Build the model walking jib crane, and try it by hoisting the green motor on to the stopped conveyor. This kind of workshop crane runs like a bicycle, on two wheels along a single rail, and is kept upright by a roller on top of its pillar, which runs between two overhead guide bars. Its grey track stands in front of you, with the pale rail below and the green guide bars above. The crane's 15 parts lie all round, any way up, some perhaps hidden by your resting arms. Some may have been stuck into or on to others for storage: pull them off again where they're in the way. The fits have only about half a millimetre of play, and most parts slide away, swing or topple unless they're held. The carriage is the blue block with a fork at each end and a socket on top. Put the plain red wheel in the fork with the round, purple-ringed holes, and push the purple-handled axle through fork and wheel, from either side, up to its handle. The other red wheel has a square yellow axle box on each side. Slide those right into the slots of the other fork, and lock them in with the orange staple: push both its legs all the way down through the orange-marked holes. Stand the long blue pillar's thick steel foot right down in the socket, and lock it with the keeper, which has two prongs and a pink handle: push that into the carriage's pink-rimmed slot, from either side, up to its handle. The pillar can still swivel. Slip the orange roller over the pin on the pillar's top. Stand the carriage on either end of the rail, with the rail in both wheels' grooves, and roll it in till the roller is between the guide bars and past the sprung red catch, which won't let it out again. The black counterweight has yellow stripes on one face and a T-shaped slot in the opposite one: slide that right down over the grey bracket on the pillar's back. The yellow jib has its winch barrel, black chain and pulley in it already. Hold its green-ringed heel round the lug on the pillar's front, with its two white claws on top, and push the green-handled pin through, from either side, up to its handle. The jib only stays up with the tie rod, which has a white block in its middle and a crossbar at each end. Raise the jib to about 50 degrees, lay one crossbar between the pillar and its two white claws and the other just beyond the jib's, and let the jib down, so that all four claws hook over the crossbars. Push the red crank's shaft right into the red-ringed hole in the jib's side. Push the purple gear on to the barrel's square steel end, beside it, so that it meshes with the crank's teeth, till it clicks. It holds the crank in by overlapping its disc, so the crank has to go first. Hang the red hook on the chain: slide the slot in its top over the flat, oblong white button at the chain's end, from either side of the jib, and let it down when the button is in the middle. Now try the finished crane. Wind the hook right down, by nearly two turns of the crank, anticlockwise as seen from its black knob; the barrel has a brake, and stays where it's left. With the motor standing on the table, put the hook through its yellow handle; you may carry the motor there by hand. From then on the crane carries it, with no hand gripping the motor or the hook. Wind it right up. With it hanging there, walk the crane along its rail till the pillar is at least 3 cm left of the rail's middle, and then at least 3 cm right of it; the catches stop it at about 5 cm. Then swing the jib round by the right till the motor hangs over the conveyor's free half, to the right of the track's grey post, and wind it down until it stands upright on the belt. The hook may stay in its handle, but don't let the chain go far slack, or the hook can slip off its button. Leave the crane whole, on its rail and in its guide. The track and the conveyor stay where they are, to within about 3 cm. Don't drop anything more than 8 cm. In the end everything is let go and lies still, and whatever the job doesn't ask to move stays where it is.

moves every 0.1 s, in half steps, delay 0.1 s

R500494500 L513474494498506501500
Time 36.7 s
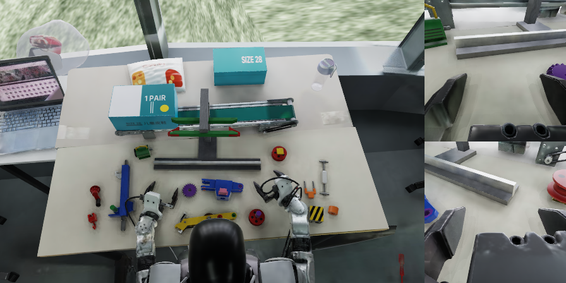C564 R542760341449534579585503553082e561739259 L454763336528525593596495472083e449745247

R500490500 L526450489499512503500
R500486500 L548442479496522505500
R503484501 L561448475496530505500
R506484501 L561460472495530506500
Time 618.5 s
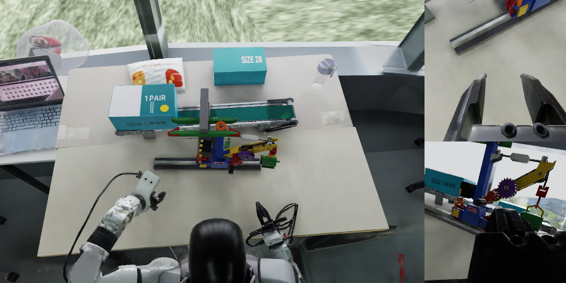C564 R531733312460471587590472533000e560733232 L454734322533577555586500449038e425683256

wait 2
R499476516494504502500
R496452532489508505500
R495420552484516509500
R494406565480520509500
R486400571477522509500
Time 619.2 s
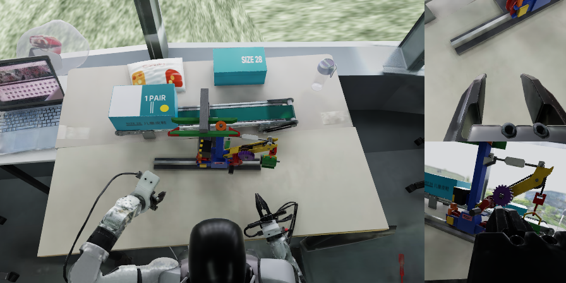C564 R530724318466475591593477529000e563731237 L454734322532577555586500449038e425683256

R480408572471522508500
R472440565466524507500
R467482557454524507500
R481512543456524518500e450498625
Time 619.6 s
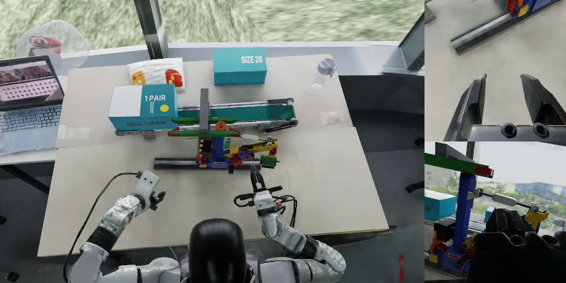C564 R525703331478481596597483519000e574723268 L454734322532577555586500449038e425683256

R471524547460524506540e420516606
R467518554466528504540
R470508545477522502538
R473532538476522500518
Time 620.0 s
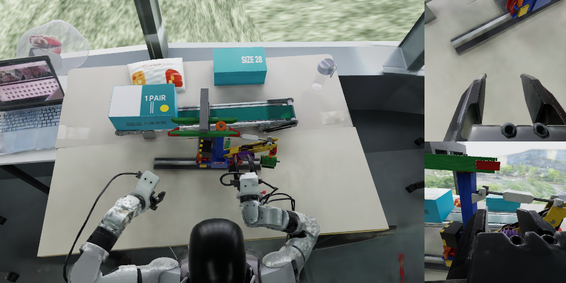C564 R516705339492503600600496508043e559724290 L454734322532577555586500449038e425683256

R465540534478522503506
R455538534481520504500
R464540532485522503500e419528505
R469540529488520501500
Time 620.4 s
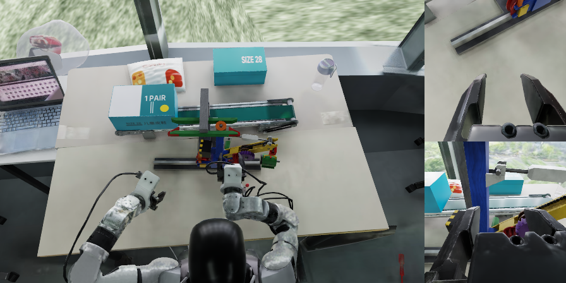C564 R509713343499516599600499501049e548726295 L454734322532577555586500449038e425683256

R477536526493518500500
R479530522496514501500
R484514516498510501500e460516489
R491508518500508500500e463514489
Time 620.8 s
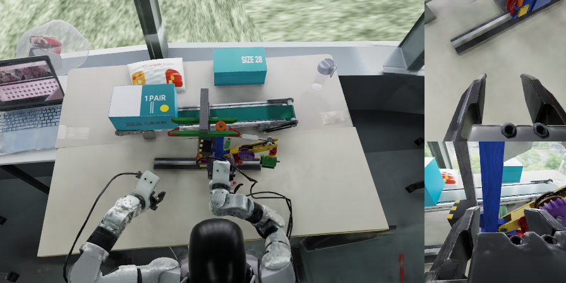C564 R504721346508524597600500492049e539730294 L454734322532577555586500449038e425683256

R499502523502506499500
R504498527502506499500
R499498523
R495496521e478504496
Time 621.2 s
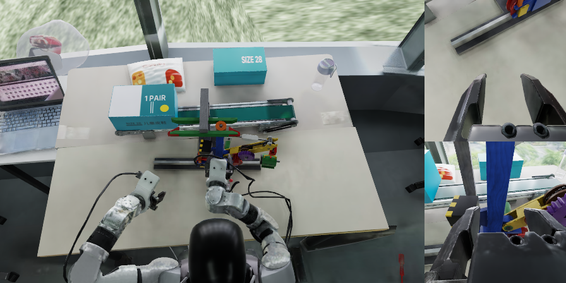C564 R503725349511527596599499489049e535732291 L454734322532577555586500449038e425683256

R495492521504504502500e474504494
R499494520503506501500
R502494520504506499500
R497490514
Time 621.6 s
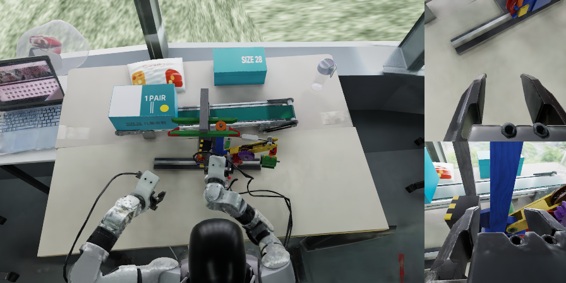C564 R502727351512527595599500487049e532733291 L454734322532577555586500449038e425683256

R496484508
R495484503
R495484503
R493484505
R495484503
R495484503
R494484502
R494484502
R495484503
R494484502
R494484502
R494484502
R492484503
R492484503
